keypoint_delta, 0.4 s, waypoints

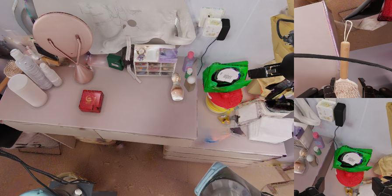R 348 511 335, -10 87 48, 98 0 21, 87. L -707 686 446, 10 95 29, -94 0 33, 46. Camera 771, -3 90 43, 100 3 0

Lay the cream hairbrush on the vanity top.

R500500500495500499504500501 L508564519507500497498500498
